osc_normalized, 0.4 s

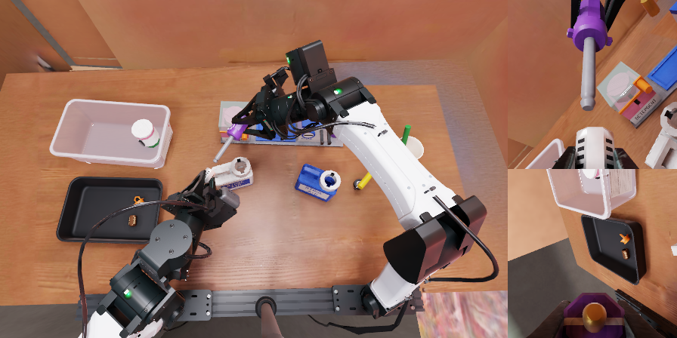R 370 62 277, 3 86 -51, -24 -48 -84, 27. L 252 134 265, 93 -23 -28, -36 -63 -68, 20. Camera 68 36 801, 35 0 -94, -3 -100 -1

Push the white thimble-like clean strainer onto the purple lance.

[0.000, -0.001, -0.003, -0.001, 0.001, 0.007, 1.00, -0.005, 0.001, -0.001, 0.006, 0.005, -0.007, 1.00]
